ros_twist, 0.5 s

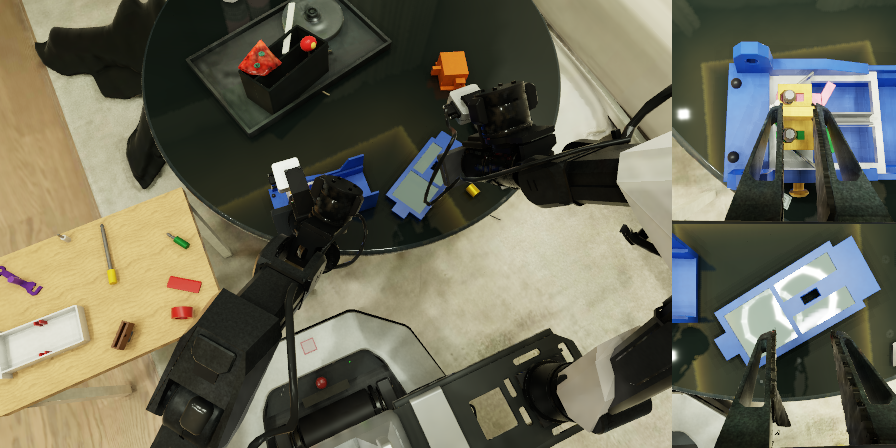R 386 -340 151, 57 -2 -82, -2 -100 1, 30. L 451 -86 70, 76 -6 -64, -8 -100 0, 18. Camera 157 -33 742, 31 -13 -94, -39 -92 0

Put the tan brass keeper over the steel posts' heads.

right_twist: {linear: {x: 0.000, y: 0.000, z: 0.000}, angular: {x: 0.00, y: 0.00, z: 0.00}}
right_gripper: {position: 0.030}
left_twist: {linear: {x: 0.002, y: 0.018, z: -0.004}, angular: {x: 0.00, y: 0.00, z: 0.00}}
left_gripper: {position: 0.004}
